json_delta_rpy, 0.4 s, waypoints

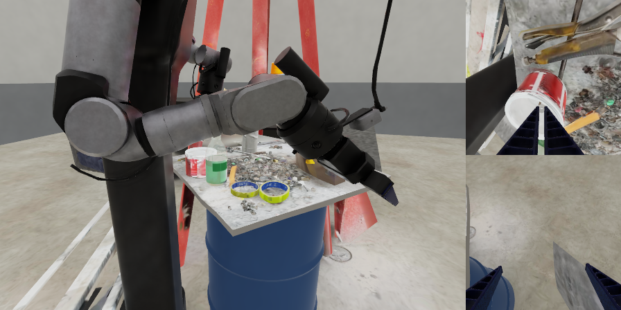R 441 -232 104, 79 10 -60, 14 -99 2, 103. L 86 223 112, -22 -19 -96, 85 44 -28, 9. Camera 129 -661 314, 8 95 -29, 100 -8 0

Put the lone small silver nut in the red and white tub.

{"left": {"position": {"x": 5.2, "y": -34.4, "z": -5.3}, "rotation": {"roll": -1.4, "pitch": -1.8, "yaw": -7.6}, "grip": 0.00}}
